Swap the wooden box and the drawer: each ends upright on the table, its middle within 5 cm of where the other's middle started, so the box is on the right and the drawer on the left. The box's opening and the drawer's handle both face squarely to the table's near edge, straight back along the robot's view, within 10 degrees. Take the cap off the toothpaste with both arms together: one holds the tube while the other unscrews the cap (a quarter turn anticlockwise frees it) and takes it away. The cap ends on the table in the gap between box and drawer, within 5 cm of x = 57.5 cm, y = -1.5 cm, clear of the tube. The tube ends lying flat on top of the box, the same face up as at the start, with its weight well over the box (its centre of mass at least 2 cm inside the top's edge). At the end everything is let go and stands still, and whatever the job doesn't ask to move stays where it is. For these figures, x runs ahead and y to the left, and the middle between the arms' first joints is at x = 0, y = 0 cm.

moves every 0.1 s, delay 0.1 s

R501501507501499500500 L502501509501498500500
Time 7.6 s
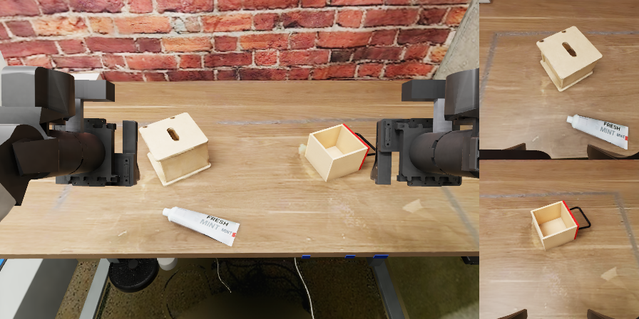C546 R569598336501569573600500498073 L444597336502569572600500497075

R502503515502497500500 L504502517502496500500
R504506534505494499500 L509505540505491499500
R506512552506490499500 L513510561506486499500
R507517570508487500492 L514515579507480499500
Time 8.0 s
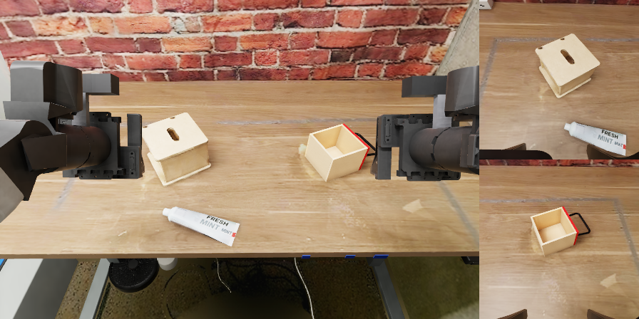C546 R570597341501566575600499500073 L447596341501566575600499499074

R507517579510484500492 L514515587509476498500
R506513584513482500484 L512510590512474498500
R505510586516480499492 L511507590514473498500
R504508585516480499485 L511507586513473499500
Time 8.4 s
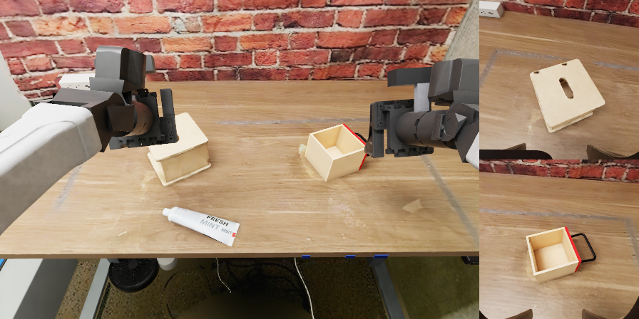C546 R574604364492561579599499512053 L454600367488561578599497517074

R504510582516480499500 L510510581512474499500
R503512576514481499492 L509514571510476499500
R503515570512482499500 L506518563508478499500
R502521556508485500500 L504525548503481500500
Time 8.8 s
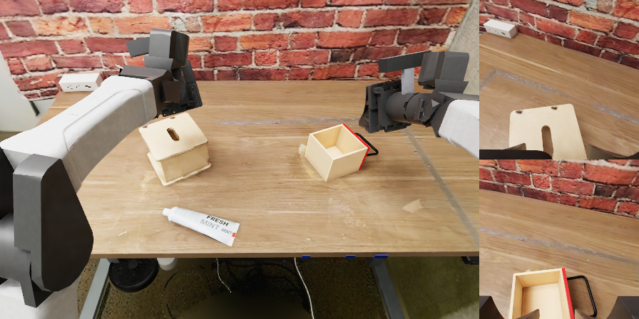C546 R576607390479549585596495527043 L460599394472550582593491537074

R501527544504487501500 L502533534499485501500
R500535525499491501500 L499547515492489502500
R499540513496493502500 L497558503487492504500
R499538504495495502500 L497558496486495504500
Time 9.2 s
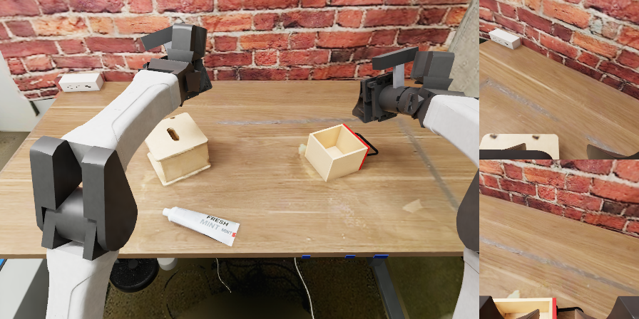C546 R577611404471544585593493536043 L462600409463543582587485547074

R499533502495497502500 L498554494486497504500
R500525502496498501500 L499543493488498504500
R501521501497498501500 L499536493490498503500
R501519501497498501500 L499533493491498503500
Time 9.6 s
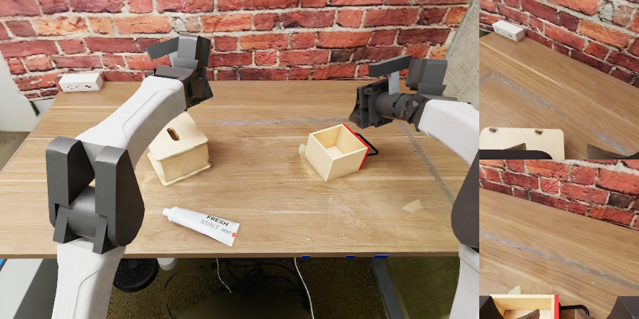C546 R577616404469545584593494537043 L461607409461547579586488550074

R501519501497498501500 L499531494491498503500
R501519501497498501500 L500531494491498503500
R501520501497498501500 L500531494491499503500
R501518500497499501500 L500530493492499503500
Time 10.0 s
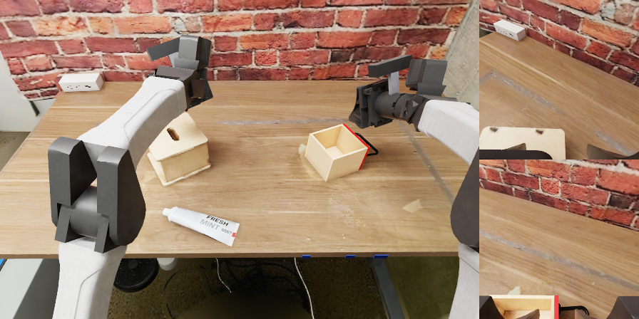C546 R577617405468545583592494538043 L461608409460547578586490551074

R501512499 L500522494494499502500
R500504499 L499513496496499501500
L499509497
L498507498
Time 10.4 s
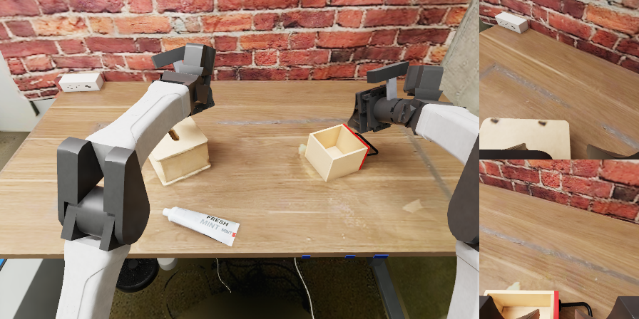C546 R577621405467547582592496539043 L461613407458551575585494552074

L499503499
hold
hold
hold
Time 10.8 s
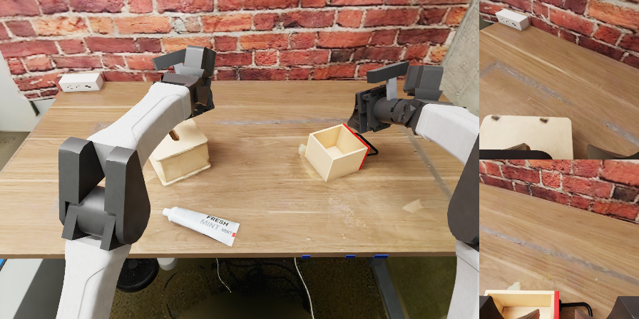C546 R577621405467547582592496539043 L461615407458552575585495552074

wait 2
L499498501
L499498501
R500505499499500500500 L499502501
R500509498498500500500 L499506500499500500500
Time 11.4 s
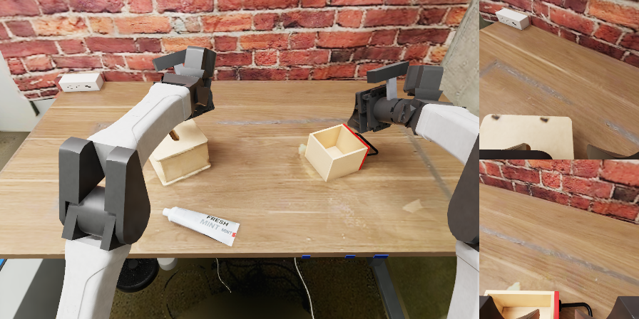C546 R577620405467547582592496539043 L461615407458552574585495552074

R500518497496500500500 L500513500498500500500
R500527497495500501500 L500517501498500500500
R500534496493500501500 L500523501497500501500
R500539496492500501500 L500527502496500501500
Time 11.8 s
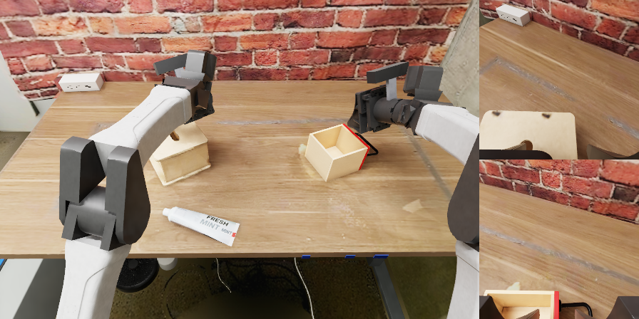C546 R577621405467547582592496539043 L461619406457554573585497552074

R500538495492500501500 L500524504
R500533495493500501500 L500519504499500500500
R500526496495500501500 L500511504
R500521497496500501500 L501505506502500499500
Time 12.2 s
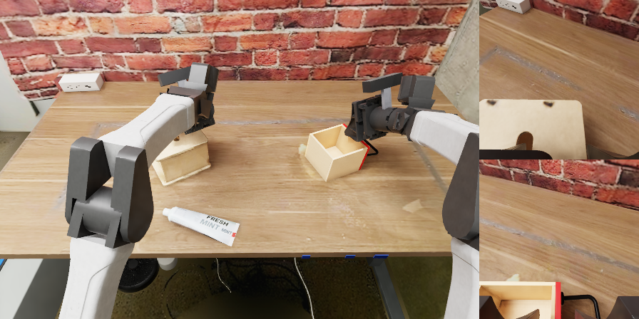C546 R577629404467551580592499539043 L460626405456557569585502552074

R500518497496500501500 L502504506
R501516497496500500500 L502504506
R500515497497500500500 L502504506
R500514497497500500500 L501504506
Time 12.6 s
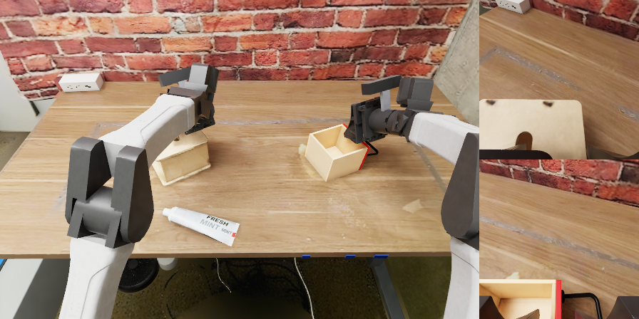C546 R577630404467551579592499539043 L460627405456557570585502552074

R500514497497500501500 L501504506
R500514497497500501500 L501503505
R500513497497500501500 L502502504
R501510498 L502500503
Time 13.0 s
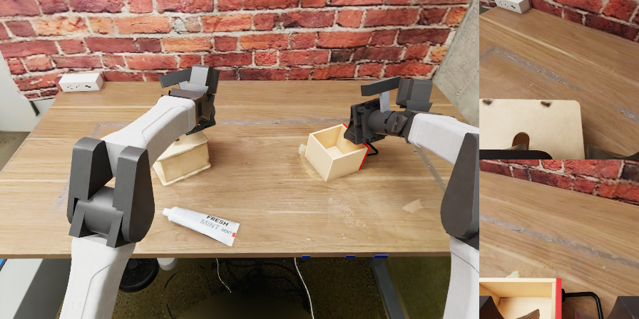C546 R577632404467552579592500539043 L461627405456557570585501552074

R501505499 L502500502
hold
R499498499
R499498500
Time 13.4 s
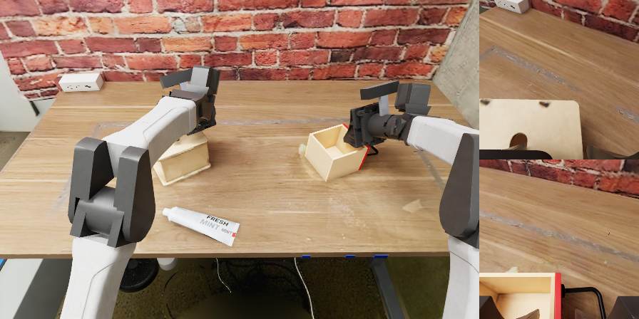C546 R578634403467553578592501539043 L461628406456556570585501552074

R499498500
R499498500 L501498500
R499498500 L500498500
R499498500 L501498500
L501498500
L501498500
L500498500
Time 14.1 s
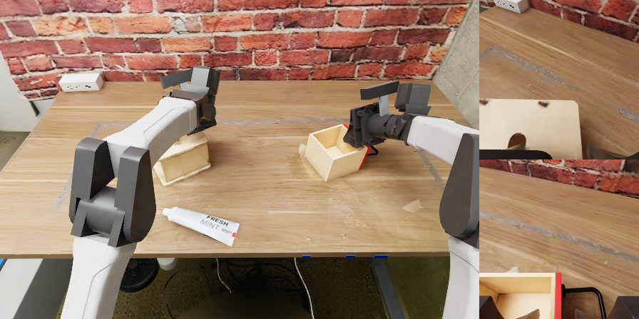C546 R577634403466553578592501539043 L461628406457556570585500552074

L500498500
L500497500
L499497500
R499499500500500499460 L499497500500499501460
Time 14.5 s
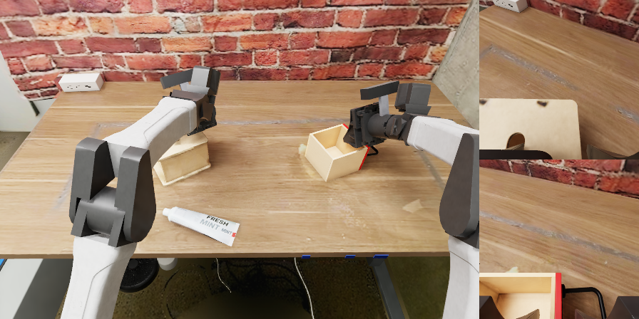C546 R577634403466553578592501539043 L462628406457557570586500552074

R500499500500500499460 L499497500500499501460
R500499500500500500471 L500498500500500500460
R501499500500501500490 L499498499500500500460
R501499500500501499490 L499492499501500500460
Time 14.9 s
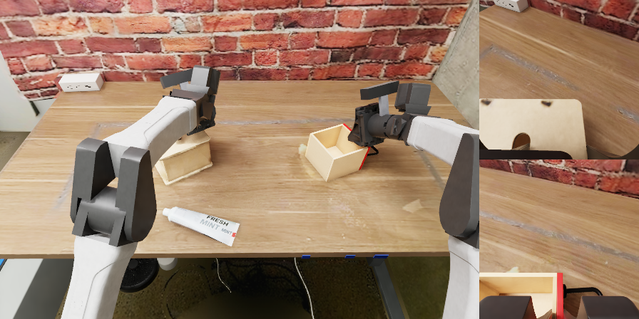C546 R577634403466553578592501539010 L461628406457557570585501552062

R501500500500501499490 L500487499503500500460
R502494500 L500472498505500499490
R502489500502501499490 L499458498508500499490
R502475500504501499490 L500442497511501498490
R502462500507501498490 L502427495514502497490
R502451494509503498490 L515421492515509497490
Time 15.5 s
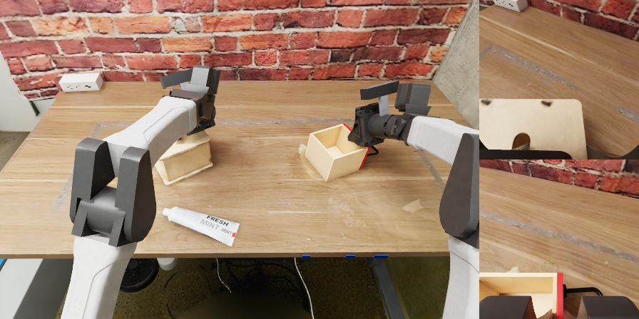C546 R577634403466553578592501539010 L462628406458557570586500551062

R502440488511505498490 L526417490517515498490
R504439476511510498490 L546427488517526500490
R506441469511515498490 L565438488517536500490
R508450458510522499490 L579449488516543501490
